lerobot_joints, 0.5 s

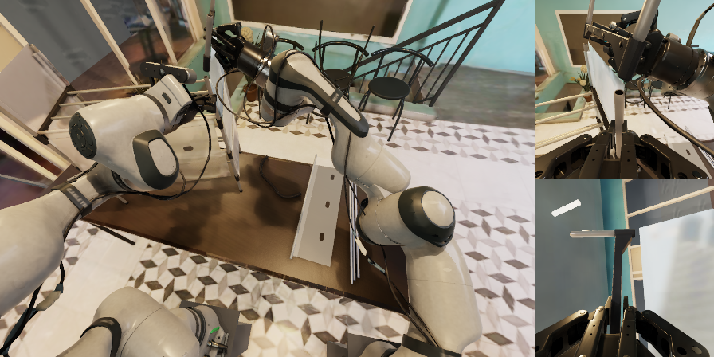R joints 1 80 108 -64 5 175 6, 693 294 659, 31 89 35, -5 38 -92, 20. L joints -20 -35 16 -147 -14 177 24, 566 282 547, 89 -19 -42, -22 -98 0, 14. Camera 68 6 912, 54 15 -83, 16 -98 -7
{"right_j1.pos": 1.4, "right_j2.pos": 80.4, "right_j3.pos": 107.9, "right_j4.pos": -63.6, "right_j5.pos": 5.5, "right_j6.pos": 175.4, "right_j7.pos": 6.2, "right_grip.pos": 22, "left_j1.pos": -20.5, "left_j2.pos": -34.9, "left_j3.pos": 15.9, "left_j4.pos": -146.5, "left_j5.pos": -14.2, "left_j6.pos": 177.1, "left_j7.pos": 24.0, "left_grip.pos": 15}

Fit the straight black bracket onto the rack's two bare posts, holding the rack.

{"right_j1.pos": 2.3, "right_j2.pos": 82.7, "right_j3.pos": 109.9, "right_j4.pos": -63.4, "right_j5.pos": 4.6, "right_j6.pos": 175.0, "right_j7.pos": 4.1, "right_grip.pos": 0, "left_j1.pos": -20.5, "left_j2.pos": -34.9, "left_j3.pos": 15.9, "left_j4.pos": -146.5, "left_j5.pos": -14.2, "left_j6.pos": 177.1, "left_j7.pos": 24.0, "left_grip.pos": 0}
